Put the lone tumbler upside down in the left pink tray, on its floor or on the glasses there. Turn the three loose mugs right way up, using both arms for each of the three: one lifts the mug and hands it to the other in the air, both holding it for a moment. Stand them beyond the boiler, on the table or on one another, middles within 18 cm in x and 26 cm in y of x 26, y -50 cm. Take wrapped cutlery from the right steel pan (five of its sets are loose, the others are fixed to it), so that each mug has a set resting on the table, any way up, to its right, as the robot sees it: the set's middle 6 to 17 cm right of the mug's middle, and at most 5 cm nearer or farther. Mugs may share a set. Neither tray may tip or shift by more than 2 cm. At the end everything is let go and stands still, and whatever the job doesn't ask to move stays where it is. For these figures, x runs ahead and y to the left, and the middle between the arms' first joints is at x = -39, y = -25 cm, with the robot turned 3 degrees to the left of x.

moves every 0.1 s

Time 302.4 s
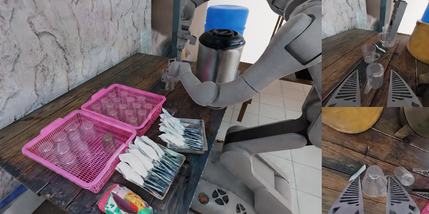C537 R529637568487599503485501401081e601517527 L512649526497556582600501503091e534582377

R498538497 L502520518
R498537497 L502515514
R497532498 L501509509500500500494
R498527498 L501505506500500500494
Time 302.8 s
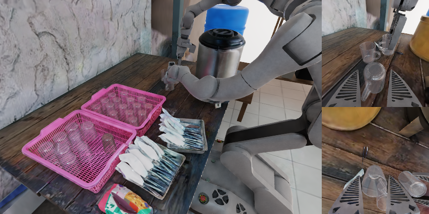C537 R529651568488599503485501401081e599526527 L512655531497556583600500504087e535580384

R497519498 L501503503500500500488
R497512497 L501501501500500500488
R495506497 L501500500500500501488
R495503498 L501500500500500501488
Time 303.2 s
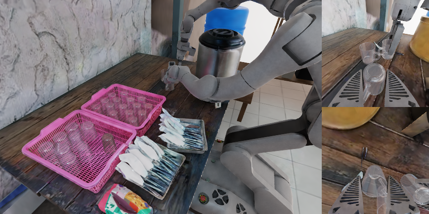C537 R530655568488599503485501401081e599529526 L513655532497556583600501503070e535580384

R495501498 L500502499499500500488
R495500497 L500503499499500500488
R495499497 L500503499499500500494
R495499497 L501503499499500500494
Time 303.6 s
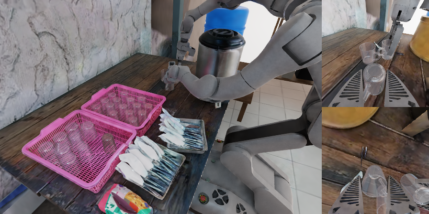C537 R529656568488599503485501401081e598530526 L513655532497556583600501503069e535580385

R497499499 L501502499499500500494
R498499499 L500502499499500500504
L500502499
L500502499
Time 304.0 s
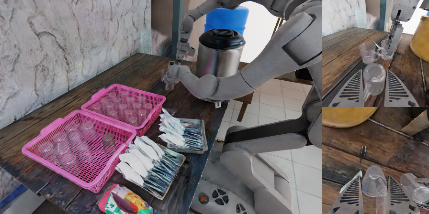C537 R529655567487599503485501401081e598529526 L513655532497556583600501503069e535580385

L500502499
L500502499
L500502498
L500502498
L500502499
R500499500501501500514 L500496499
R500499500501501500512 L500491499
R501491500500500500508 L498477499501500498500
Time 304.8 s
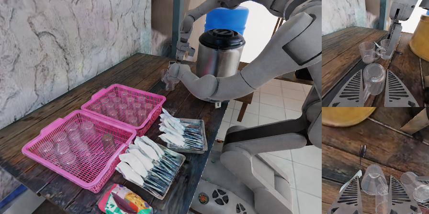C537 R528655567487599503485501401091e599528526 L513654531497558582600501503069e535580384

R502484501 L496464501503499497500
R501471501499500501500 L489452498507498491500
R500461499 L483448494509496486500
R491452493496501505500 L473449487512494478500
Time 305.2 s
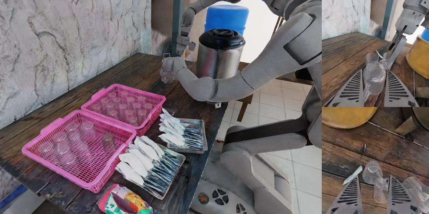C537 R526642565484599500485498401091e601521527 L507636529502550587598484507069e532579378

R483448487494501508500 L470450484516493472500
R476447482491502511511 L462454480517492469500
R469447475488501514511 L462454480518492467500
R465448471486501517506 L460452481519491467500
